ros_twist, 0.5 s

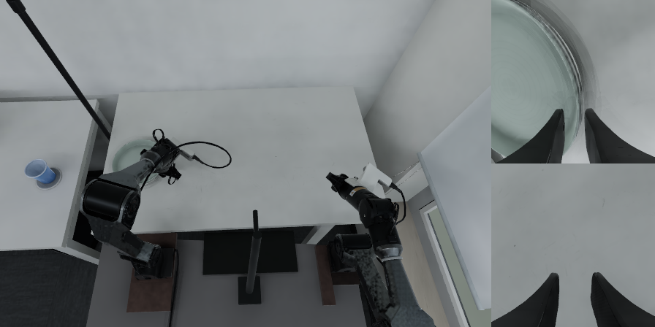R 182 -278 153, 67 7 -74, -40 -81 -44, 23. L 287 296 54, 19 36 -91, -46 -79 -41, 14. Camera -173 21 952, 47 -2 -88, -3 -100 1

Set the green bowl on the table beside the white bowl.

right_twist: {linear: {x: 0.000, y: 0.000, z: 0.000}, angular: {x: 0.00, y: 0.00, z: 0.00}}
right_gripper: {position: 0.024}
left_twist: {linear: {x: -0.020, y: -0.025, z: 0.039}, angular: {x: 0.01, y: 0.01, z: -0.05}}
left_gripper: {position: 0.013}
